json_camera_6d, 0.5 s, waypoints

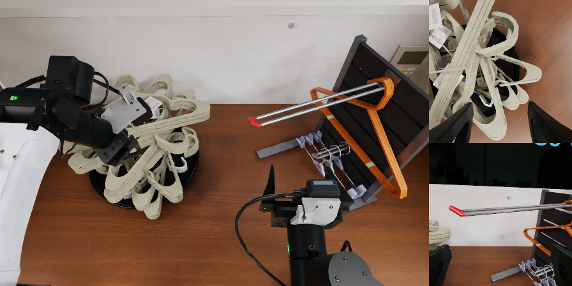R 151 54 488, 6 -87 49, 100 2 -8, 95. L -185 2 603, 31 20 93, 67 65 -36, 53. Camera 779, -1 -60 -80
{"right": {"position": [0.151, 0.054, 0.488], "rotation": [-0.058, -0.492, -0.869, 0.997, 0.021, -0.078], "gripper": 0.095}, "left": {"position": [-0.185, 0.002, 0.603], "rotation": [0.677, -0.733, -0.068, 0.669, 0.651, -0.358], "gripper": 0.053}}

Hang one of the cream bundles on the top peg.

{"right": {"position": [0.152, 0.049, 0.480], "rotation": [-0.021, -0.485, -0.874, 0.997, 0.051, -0.052], "gripper": 0.095}, "left": {"position": [-0.156, -0.060, 0.615], "rotation": [0.805, -0.472, -0.360, 0.307, 0.850, -0.428], "gripper": 0.052}}
